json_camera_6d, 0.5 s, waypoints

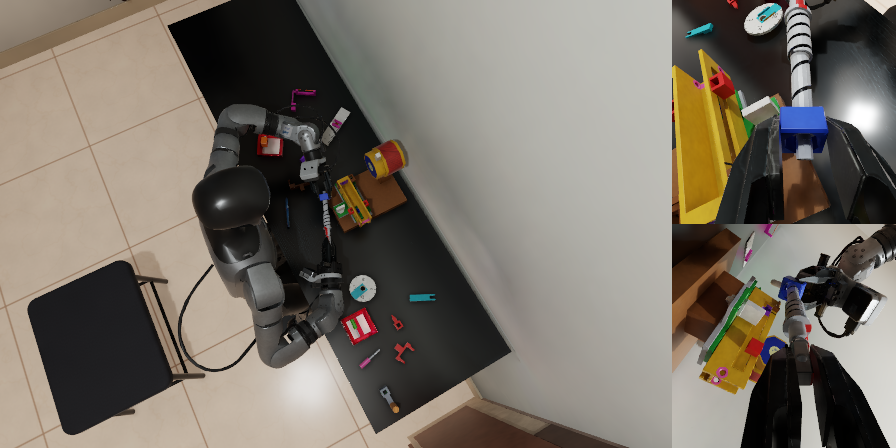R -20 48 1173, -4 -95 30, -58 -22 -79, 10. L -33 -81 1209, 26 92 30, -95 18 27, 26. Camera 1257, 0 -28 -96
{"right": {"position": [-0.020, 0.048, 1.173], "rotation": [-0.816, 0.207, 0.539, -0.576, -0.221, -0.787], "gripper": 0.010}, "left": {"position": [-0.033, -0.081, 1.209], "rotation": [-0.191, 0.353, -0.916, -0.948, 0.176, 0.266], "gripper": 0.026}}

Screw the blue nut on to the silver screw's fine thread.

{"right": {"position": [-0.025, 0.043, 1.169], "rotation": [-0.816, 0.208, 0.539, -0.574, -0.193, -0.796], "gripper": 0.000}, "left": {"position": [-0.031, -0.079, 1.202], "rotation": [-0.178, 0.552, -0.815, -0.941, 0.148, 0.306], "gripper": 0.000}}
